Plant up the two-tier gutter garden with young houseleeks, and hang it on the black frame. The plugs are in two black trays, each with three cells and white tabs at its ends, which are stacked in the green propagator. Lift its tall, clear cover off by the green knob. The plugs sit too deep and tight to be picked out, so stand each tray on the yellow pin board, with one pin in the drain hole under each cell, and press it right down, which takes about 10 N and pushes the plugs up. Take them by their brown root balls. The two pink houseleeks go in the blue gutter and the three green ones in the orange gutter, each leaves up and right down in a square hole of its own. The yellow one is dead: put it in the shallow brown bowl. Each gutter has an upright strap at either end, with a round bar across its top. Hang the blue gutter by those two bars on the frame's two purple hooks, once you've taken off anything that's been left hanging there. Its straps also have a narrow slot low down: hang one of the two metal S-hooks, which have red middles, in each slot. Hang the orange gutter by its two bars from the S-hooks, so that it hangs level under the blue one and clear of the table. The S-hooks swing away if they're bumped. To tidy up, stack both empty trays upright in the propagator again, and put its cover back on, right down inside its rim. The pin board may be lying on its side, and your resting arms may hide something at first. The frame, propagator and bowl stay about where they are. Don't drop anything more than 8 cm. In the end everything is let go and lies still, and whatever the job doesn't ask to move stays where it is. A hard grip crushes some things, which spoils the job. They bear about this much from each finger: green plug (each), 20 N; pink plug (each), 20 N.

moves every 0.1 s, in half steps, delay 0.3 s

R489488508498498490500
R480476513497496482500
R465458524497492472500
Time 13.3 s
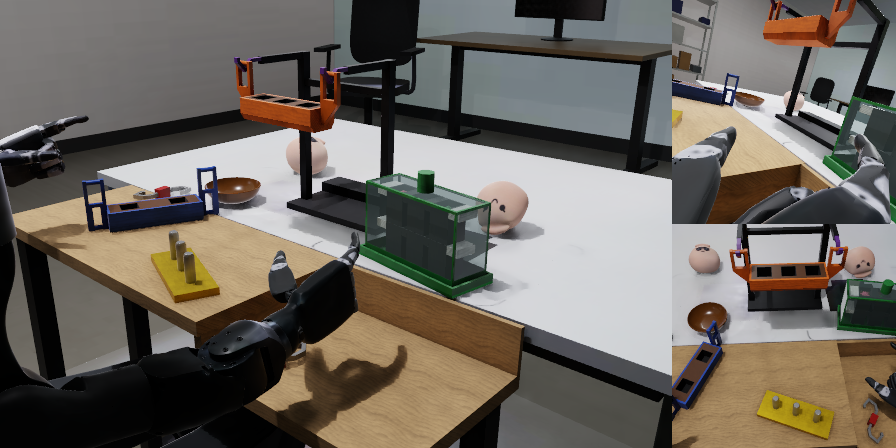C519 R488585463483480597596472511087e425590380 L392560521592488462531464588090e309585462

R460446529496492466500
R457440534496490462500
R457438535498490462500
R457438535498490462500
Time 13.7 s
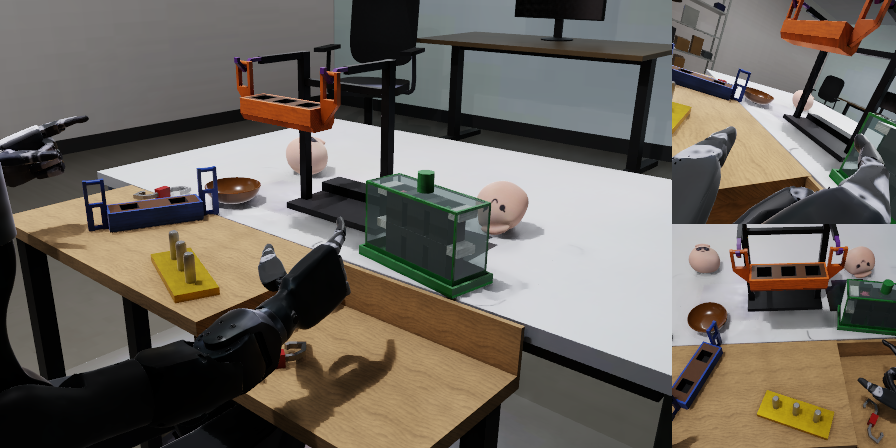C519 R483581467477487596590460516087e425590380 L392560521592488462531464588090e309585462

R455436536497490460500
R455434536497490460500
R457436535496490462500e546492507
R457438535496488462500e558490505
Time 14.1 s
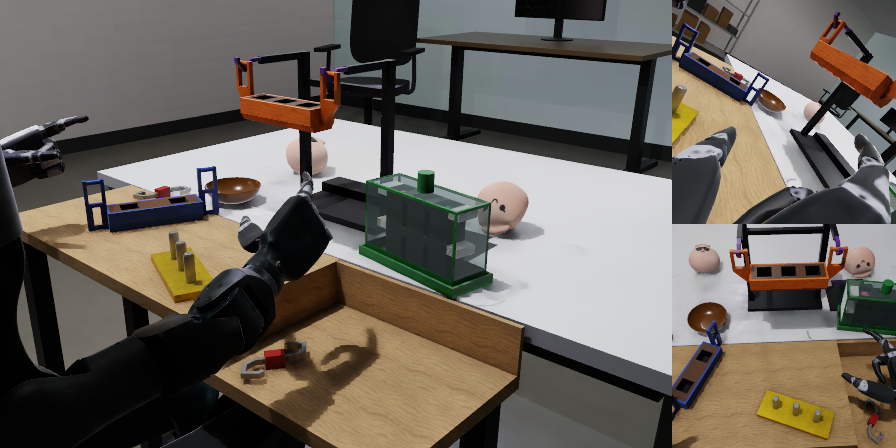C519 R474571474467498594575439525087e428589382 L392560521592488462531464588090e309585462

R462442531497488458500
R472456525499490458500
R469468523499488460500
R472482517501486459500e572476494
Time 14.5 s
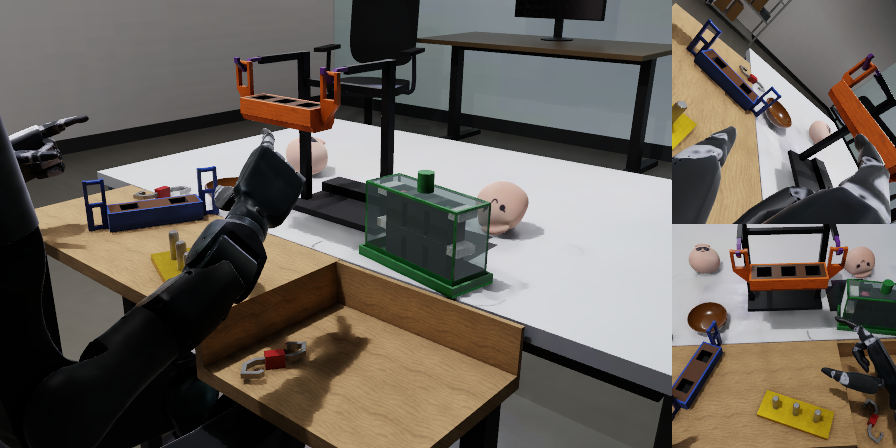C519 R464560482460512591555423534087e434588384 L392560521592488462531464588090e309585462

R476492514503486459500e581472489
R489500508501488457500
R493502507501488459500
R485500509501486459500e582458494
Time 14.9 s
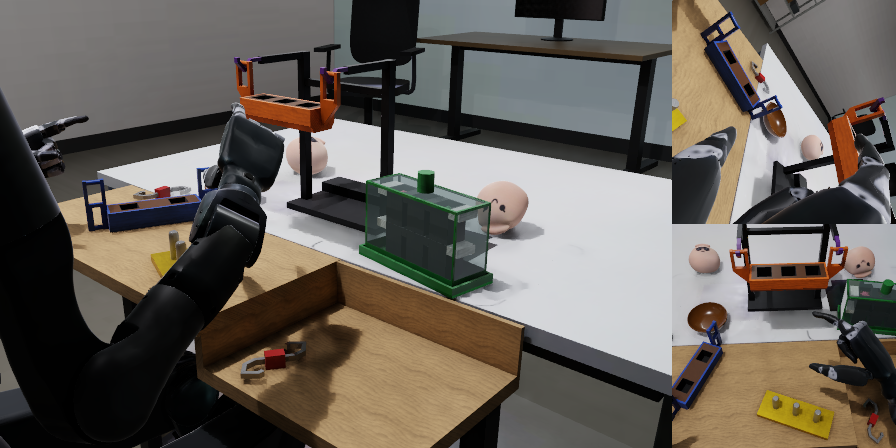C519 R457556487457523587529412537087e444585385 L392560521592488462531464588090e309585462

R484500511501486459500
R493498509503488457500
R491496510503488457500
R487496510503488457500
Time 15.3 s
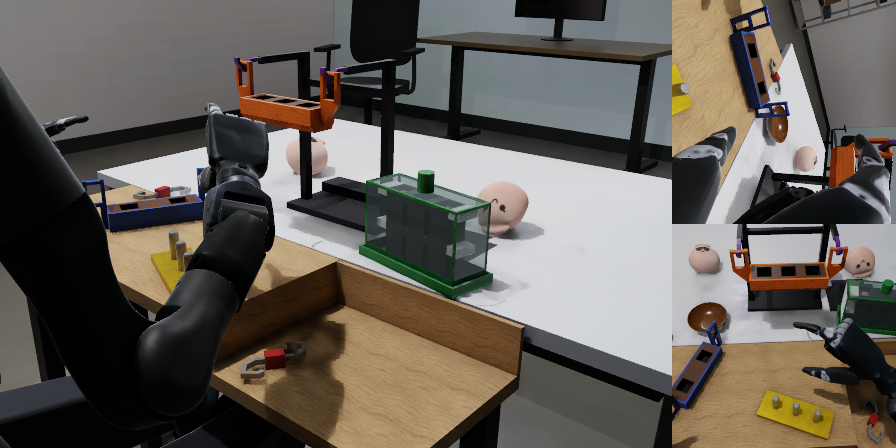C519 R452557489456534583501408539087e457580384 L392560521592488462531464588090e309585462

R488492512503486459500
R484494513504486461500e560444522
R486492512505486459500
R488492514505488459500
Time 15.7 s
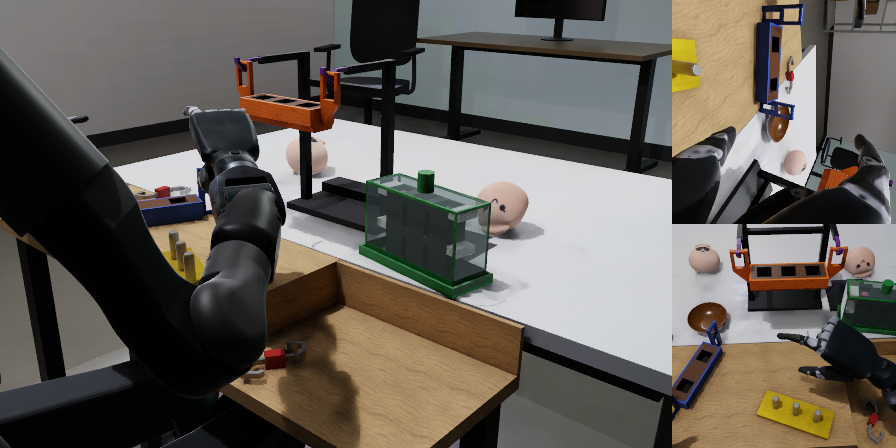C519 R449559491460545580473411537087e470571386 L392560521592488462531464588090e309585462

R482490515504486461500
R478496512504484461500e546440533
R482496511503484459500e546434533
R497496507506484461492
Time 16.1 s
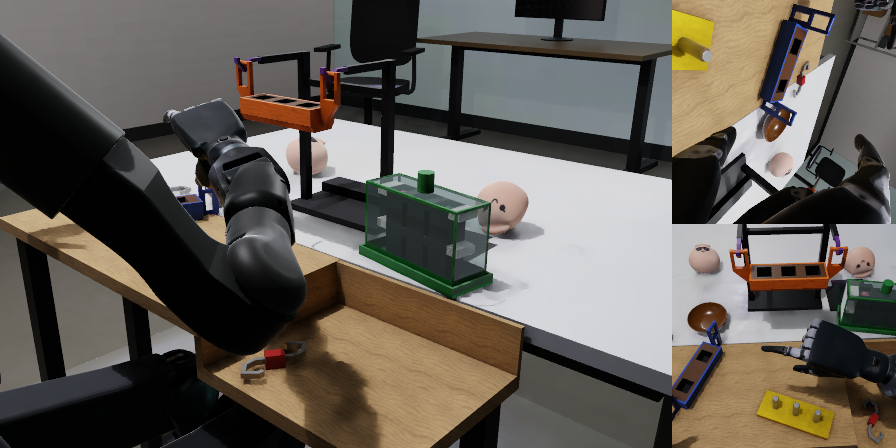C519 R445559493466555577447422532087e478563390 L392560521592488462531464588090e309585462

R502500502508482462492
R501518492504478465487e536436520
R508526488504478465491e536432520
R519520493506480463486
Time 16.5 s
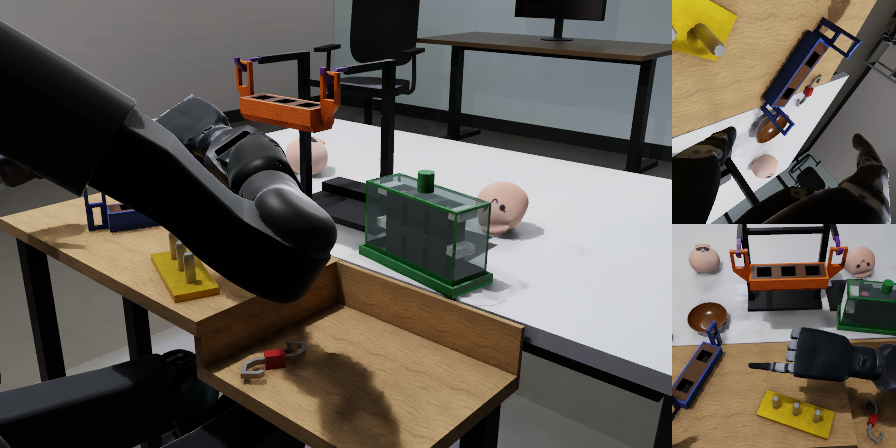C519 R441561494473562574425438524083e485553396 L392560521592488462531464588090e309585462

R519516495506480463490
R511522490504478465486
R508526488504478465491
R511524490505478467487
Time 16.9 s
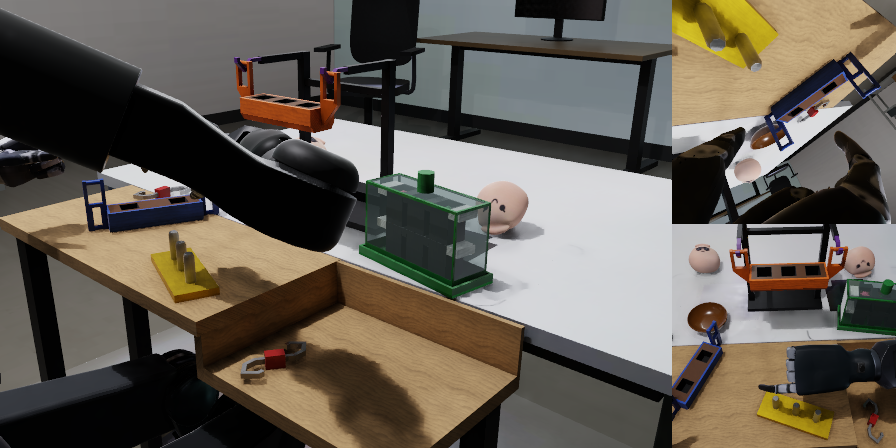C519 R441568491477567571410458510065e490543399 L392560521592488462531464588090e309585462

R508524488505478469491e512446526
R505510495503488479500e512450522
R507500503505490483491
R507500505506490485490
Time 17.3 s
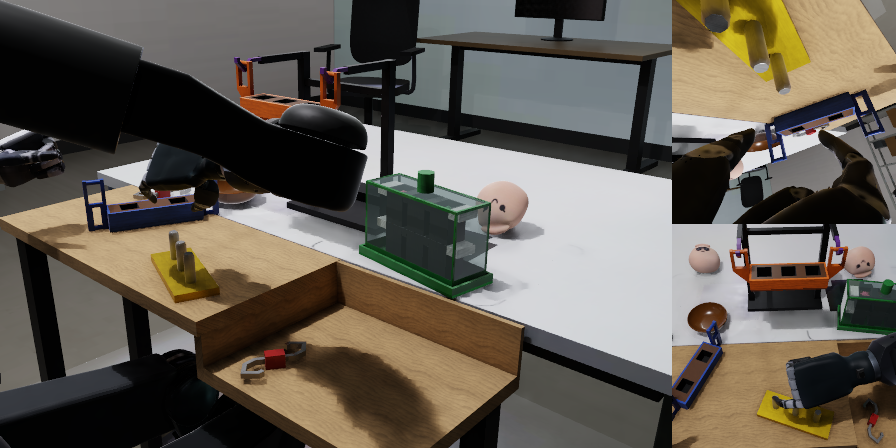C519 R441576488482570569402481494046e492536402 L392560521592488462531464588090e309585462

R502512498502490486500
R500512498502492489500e504464522
R498510498503494493500e504462524
R501498506503496493500
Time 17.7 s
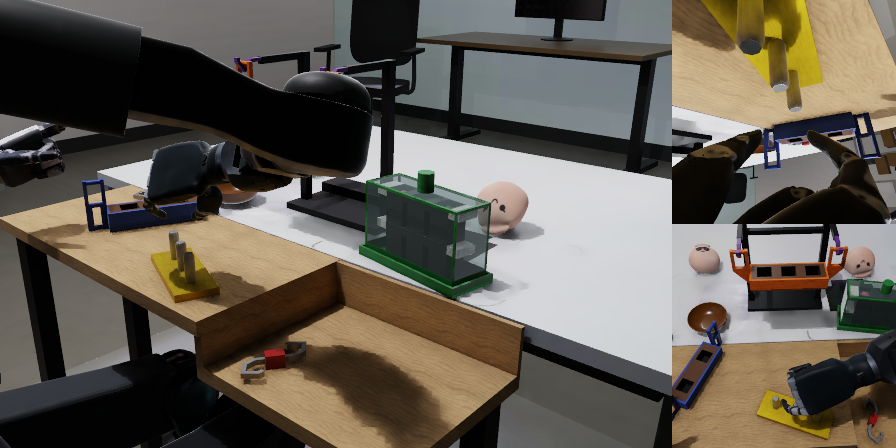C519 R443578487486571569401493487034e494529405 L392560521592488462531464588090e309585462

R500494510503496495500
R496506503
R496508501502498498500e499478518
R494502501e499476518
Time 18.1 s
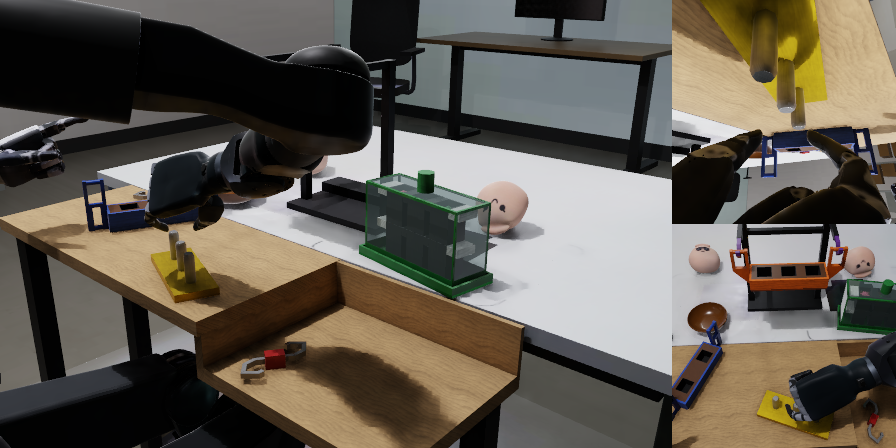C519 R443582485488572569401499484034e494525408 L392560521592488462531464588090e309585462

R495488509
R496484513
R495494505
R494496503
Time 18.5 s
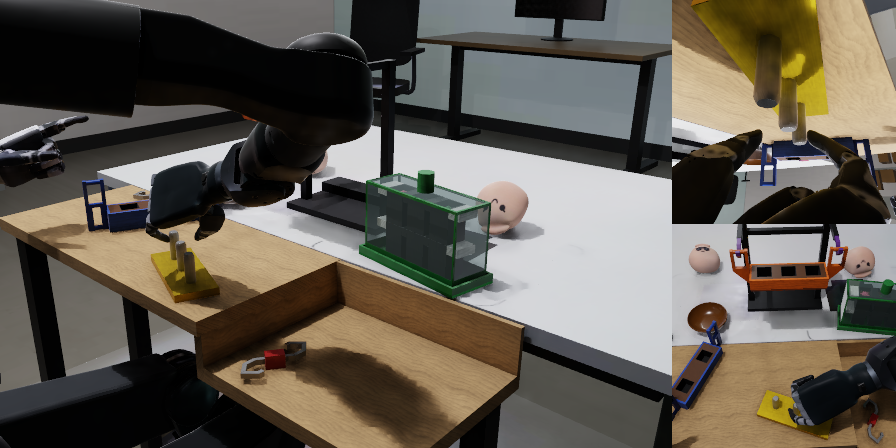C519 R444584484489572568401501483034e494523410 L392560521592488462531464588090e309585462

R496496503
R498498502
hold
hold
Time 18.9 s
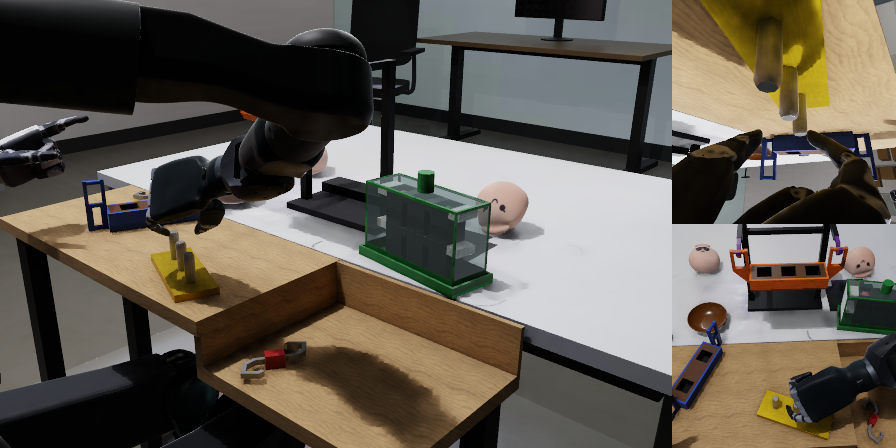C519 R443583485489572569402501483034e494522410 L392560521592488462531464588090e309585462

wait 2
R498506500
R496514501
R494524499
R493532497e494510513
R495534493e494508511
R497528492
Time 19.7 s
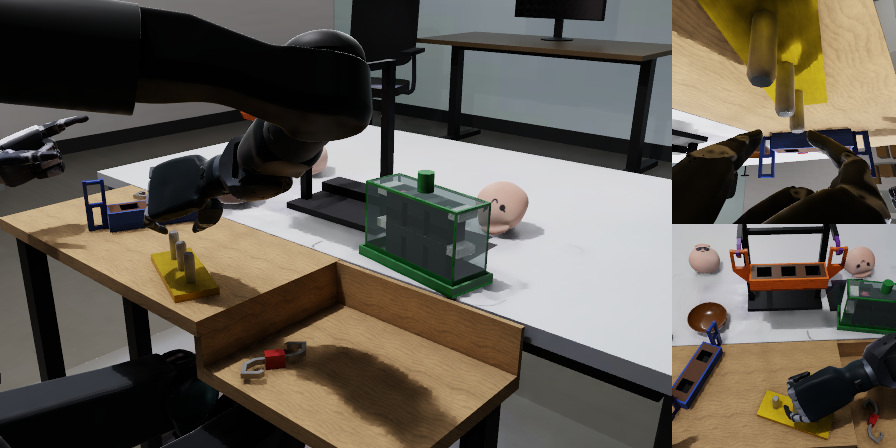C519 R442583486488571570402500483034e494522411 L392560521592488462531464588090e309585462

R498518498
R499520496
R499516494498498500493
R499510494498498500493
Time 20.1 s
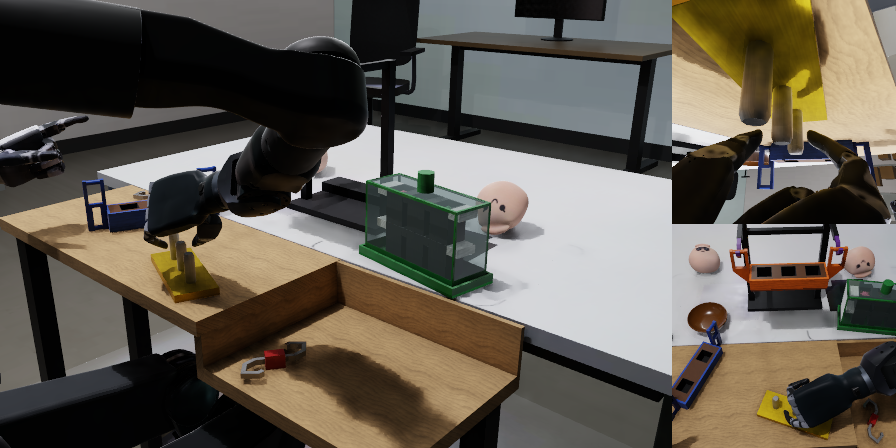C519 R442588486488571569401501483034e493524413 L392560521592488462531464588090e309585462

R499506496
R499506494
R499506494
R499506496
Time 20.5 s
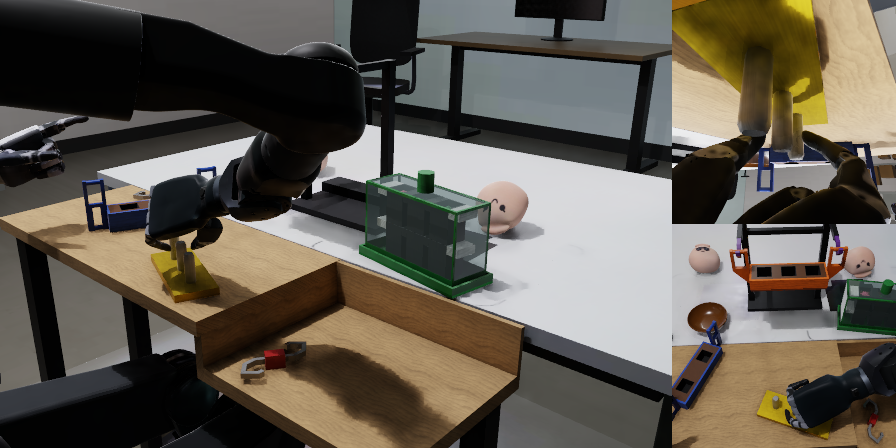C519 R442589486488571570402500483027e493525413 L392560521592488462531464588090e309585462

R499504496500500500476
R500502498500500500476
R500500500500500500495
R500500500500500500495
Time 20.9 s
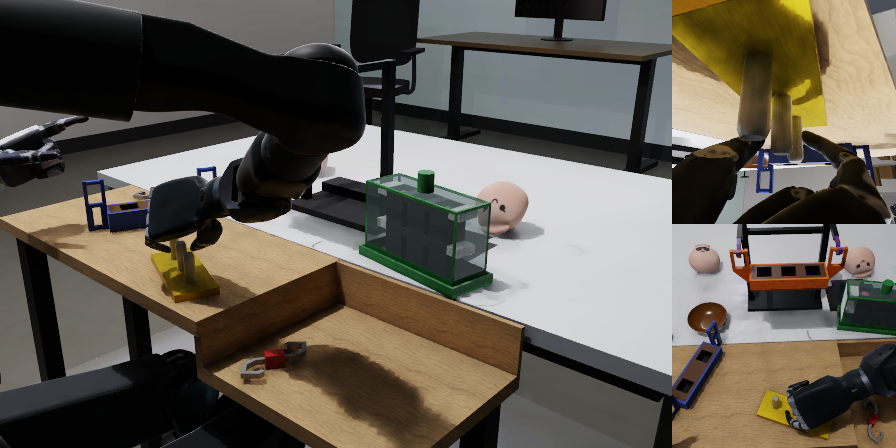C519 R442590485488571569402500482018e493525413 L392560521592488462531464588090e309585462

R500500498500500500495
R502488500
R502476500
R500466500
R502460502
R504462512
R504472513
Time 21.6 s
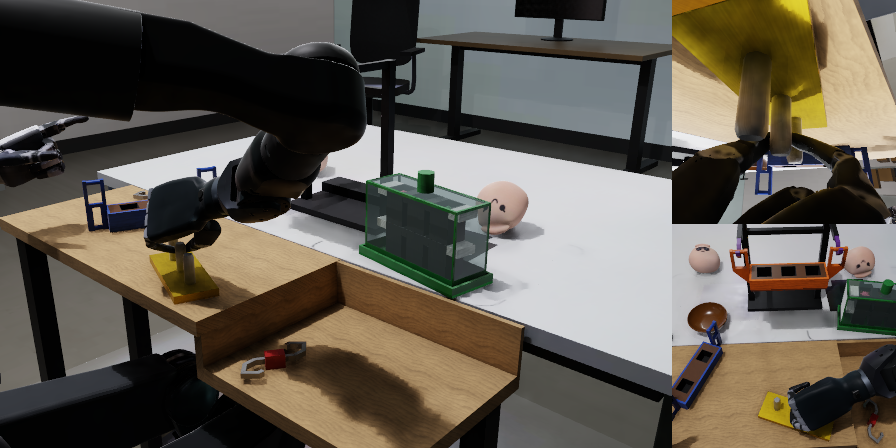C519 R442590484488572568402500482010e493525412 L392560521592488462531464588090e309585462

R502480512
R500482510
R500482510
R500482512
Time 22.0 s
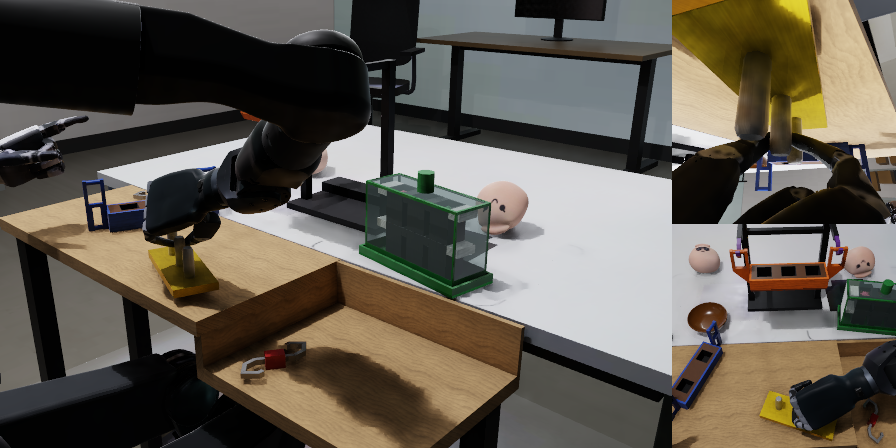C519 R442587483488573567402501482010e494522412 L392560521592488462531464588090e309585462

R502486510
R501492506
R500496502
hold
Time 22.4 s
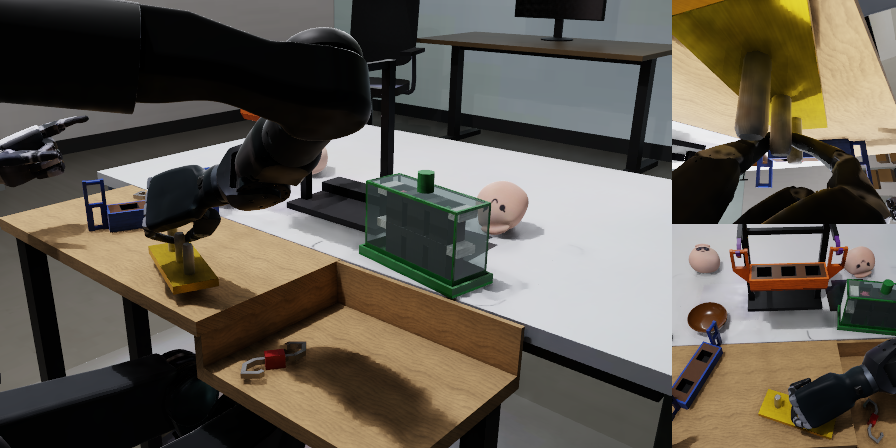C519 R442586484488572568402501482010e494522412 L392560521592488462531464588090e309585462

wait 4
R500498500500510500495
R502496500502518502495
R504494497504528501495
R507498493502536502495
R506498489501538504495
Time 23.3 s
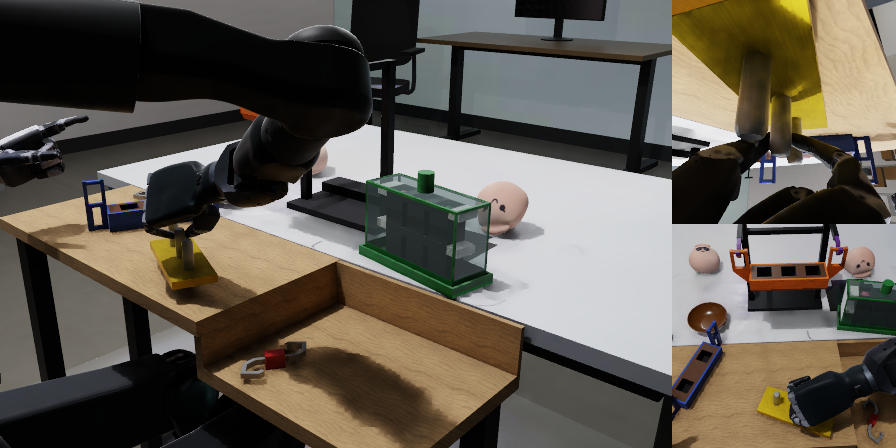C519 R442584485491571570401501486010e494522411 L392560521592488462531464588090e309585462

R504498489501538504495
R502500489501538504495
R500500490503538504495
R498502490503536504495
